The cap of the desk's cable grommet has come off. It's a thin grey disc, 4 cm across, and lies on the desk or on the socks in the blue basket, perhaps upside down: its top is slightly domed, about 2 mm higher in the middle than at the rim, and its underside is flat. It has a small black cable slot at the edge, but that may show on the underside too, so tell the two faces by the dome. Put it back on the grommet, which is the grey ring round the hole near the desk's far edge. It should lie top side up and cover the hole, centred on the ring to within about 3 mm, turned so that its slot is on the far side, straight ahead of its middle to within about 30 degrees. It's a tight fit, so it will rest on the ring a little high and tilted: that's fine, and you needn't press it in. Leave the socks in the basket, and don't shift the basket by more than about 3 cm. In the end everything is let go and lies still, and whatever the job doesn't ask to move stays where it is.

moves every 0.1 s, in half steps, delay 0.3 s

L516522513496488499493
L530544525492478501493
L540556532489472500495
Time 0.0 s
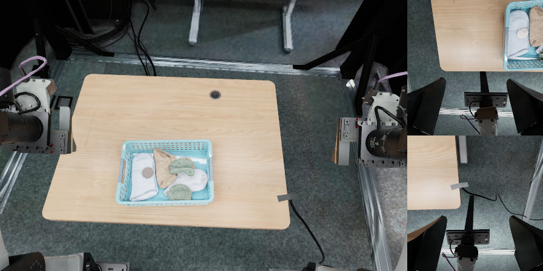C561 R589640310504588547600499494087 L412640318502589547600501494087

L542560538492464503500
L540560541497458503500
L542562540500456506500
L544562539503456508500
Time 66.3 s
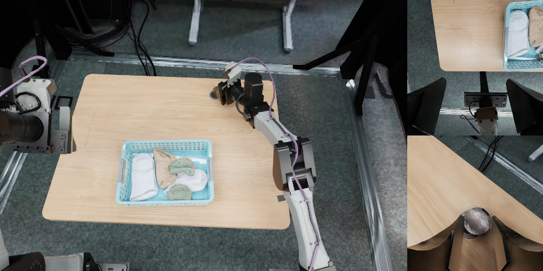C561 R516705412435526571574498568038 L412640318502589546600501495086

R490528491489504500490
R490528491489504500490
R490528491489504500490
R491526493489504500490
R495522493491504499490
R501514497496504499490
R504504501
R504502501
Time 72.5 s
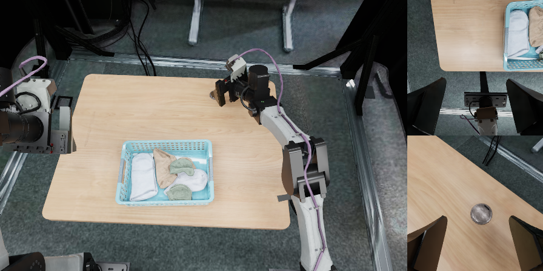C561 R517692405437533570575504566086 L412640318502589546600501495086

R503470503506498500500
R503468503506498500500
R504470505506498500500
R504470505506498500500
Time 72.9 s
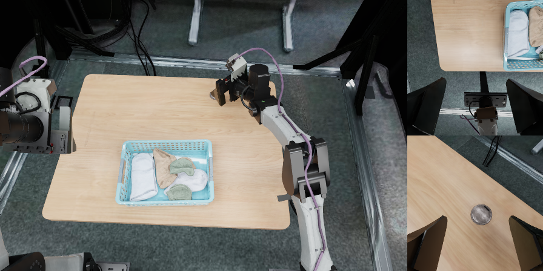C561 R517691405436532570575504566086 L412640318502589546600501495086

R504470505506498500500
R504468505506500500500
R504468505506500500500
R504468505506500500500
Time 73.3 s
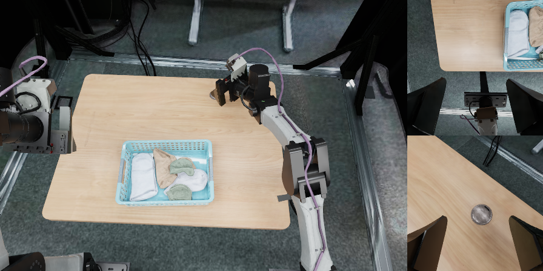C561 R517691404436532570575504567086 L412640318502589546600501495086

R504468505507500502500
R504468505507500502500
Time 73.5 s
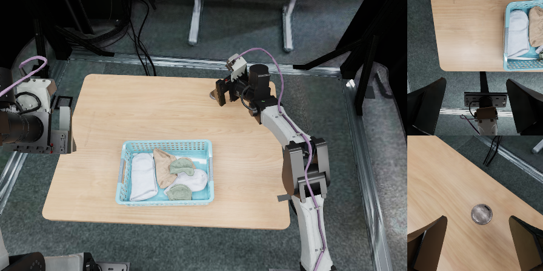C561 R517691404436533570575504567086 L412640318502589546600501495086

done
